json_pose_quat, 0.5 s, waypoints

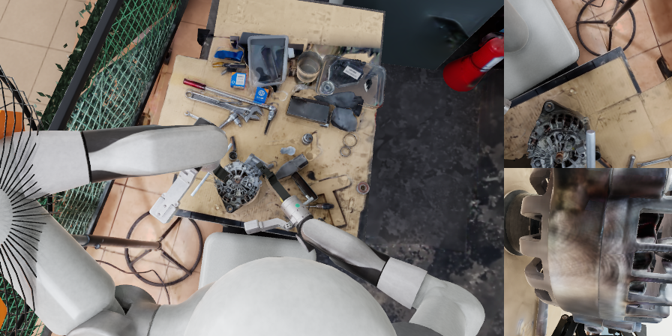R 386 45 73, 69 66 -30, 22 21 95, 22. L 323 164 255, 1 2 -100, 46 89 2, 8. Camera 159 43 1103, 21 3 -98, 14 -99 0
{"right": {"position": [0.386, 0.045, 0.073], "rotation": [0.232, 0.319, 0.741, 0.544], "gripper": 0.022}, "left": {"position": [0.323, 0.164, 0.255], "rotation": [0.002, 0.235, 0.972, 0.012], "gripper": 0.008}}

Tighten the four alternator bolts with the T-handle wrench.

{"right": {"gripper": 0.000}, "left": {"position": [0.324, 0.158, 0.256], "rotation": [-0.013, 0.358, 0.934, 0.010], "gripper": 0.000}}
